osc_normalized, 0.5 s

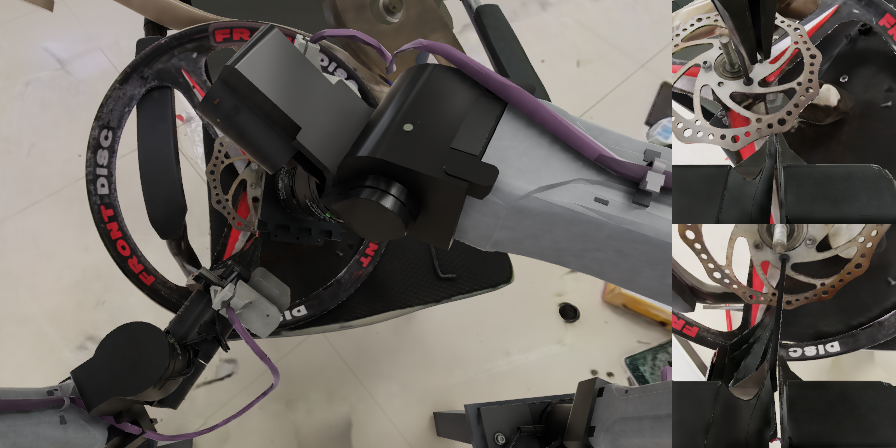R 242 33 659, 46 30 -84, -3 -93 -36, 3. L 251 67 583, 82 -57 -5, -51 -69 -51, 1. Camera 57 3 1044, 42 -8 -90, -9 -99 5

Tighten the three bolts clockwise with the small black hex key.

[-0.002, -0.003, 0.021, 0.005, -0.015, 0.018, 1.00, 0.000, 0.000, 0.000, 0.000, 0.000, 0.000, 0.96]
